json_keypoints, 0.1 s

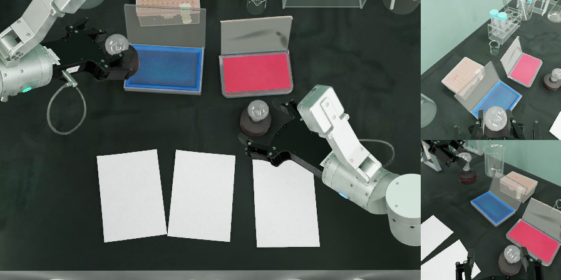R 415 -64 128, 58 67 -45, 76 -65 1, 70. L 509 162 174, 54 -56 -63, -72 -69 -1, 34. Camera 150 8 859, 31 1 -95, 4 -100 1
{"right": {"points": [344.7, -144.8, 182.3, 380.7, -34.6, 127.7, 448.7, -93.0, 128.3]}, "left": {"points": [443.8, 229.0, 249.6, 489.2, 143.5, 173.8, 528.4, 181.0, 174.4]}}

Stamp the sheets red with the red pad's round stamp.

{"right": {"points": [350.3, -153.4, 184.4, 383.4, -44.6, 125.0, 452.7, -102.9, 125.9]}, "left": {"points": [459.0, 252.5, 224.5, 516.5, 179.4, 148.0, 530.9, 193.4, 148.1]}}
